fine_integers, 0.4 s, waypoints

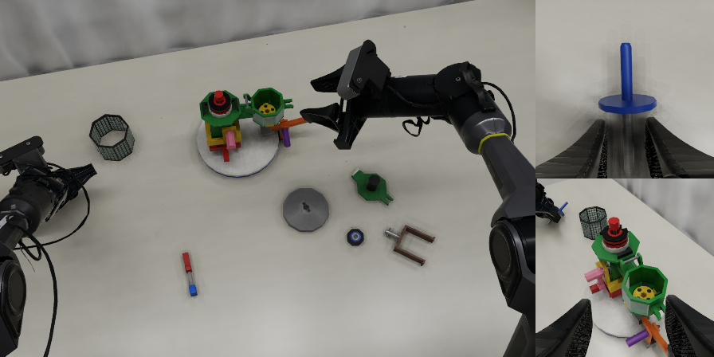R 471 -127 210, 38 78 -50, 90 -44 0, 48. L 462 331 17, 42 20 -89, 43 -90 0, 26. Camera -6 9 986, 42 -5 -91, -13 -99 0
47103,-12748,20984,-19819,-12410,-11480,4818,46157,33101,1701,-28776,-6472,-7062,2642

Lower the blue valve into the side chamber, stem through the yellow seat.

47107,-12749,20987,-19819,-12411,-11481,4876,46211,33153,1739,-28748,-6449,-7106,0
